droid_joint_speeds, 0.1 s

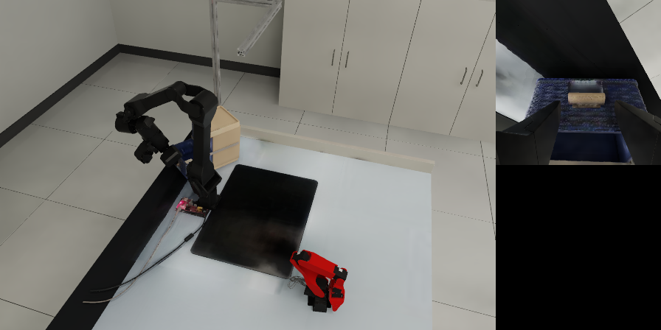R joints 79 85 52 -71 21 -61, 96 167 72, 32 -27 -91, 61 79 -2, 45. Camera -892 -420 986, 73 23 -64, 31 -95 0

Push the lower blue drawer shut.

[-0.55, -0.26, -0.16, 0.12, 0.11, -0.54, 0.47]
